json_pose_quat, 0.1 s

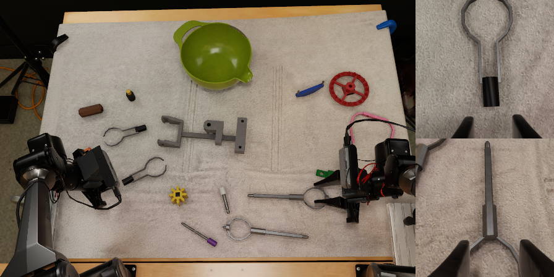R 192 -179 49, 4 79 -61, 100 -5 0, 33. L 227 308 65, 21 -41 -89, -89 -46 1, 24. Camera -33 17 968, 37 6 -93, 0 -100 -7
{"right": {"position": [0.192, -0.179, 0.049], "rotation": [0.302, -0.652, -0.617, -0.321], "gripper": 0.033}, "left": {"position": [0.227, 0.308, 0.065], "rotation": [0.124, 0.831, -0.505, 0.199], "gripper": 0.024}}

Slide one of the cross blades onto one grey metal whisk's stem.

{"right": {"position": [0.193, -0.172, 0.044], "rotation": [0.302, -0.651, -0.617, -0.321], "gripper": 0.032}, "left": {"position": [0.230, 0.304, 0.057], "gripper": 0.032}}
